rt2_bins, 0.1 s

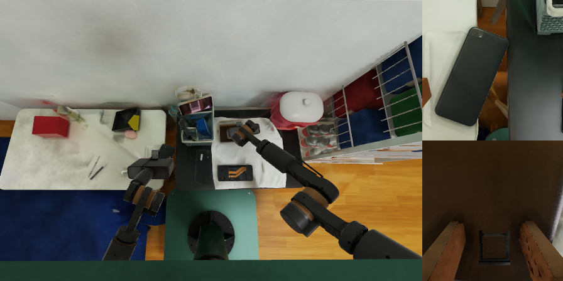R 533 -149 20, 14 2 -99, 15 -99 0, 30. L 383 218 181, 42 0 -91, -1 -100 0, 72. Base. Head 0 78. Camera 305 -1 920, 21 0 -98, 0 -100 0

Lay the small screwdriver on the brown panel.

0 127 128 140 128 128 128 151 128 128 128 128 128 128 0 128 128 128 128 128
